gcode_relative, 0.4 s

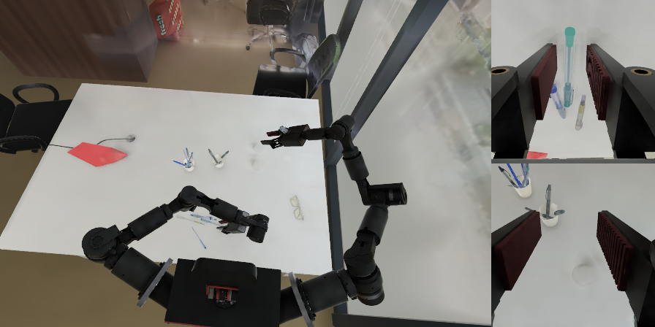R 609 -88 362, 31 68 -67, 91 -43 -1, 47. L 268 100 19, 9 56 -83, -99 16 0, 25. Camera -91 -42 1367, 48 3 -88, 10 -99 2

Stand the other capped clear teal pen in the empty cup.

T1 G91 G1 X0.0 Y0.0 Z0.0 A0.0 B0.0 C0.0 S49.1
T2 G91 G1 X1.7 Y-0.2 Z0.0 A0.0 B-0.3 C-0.2 S2.1
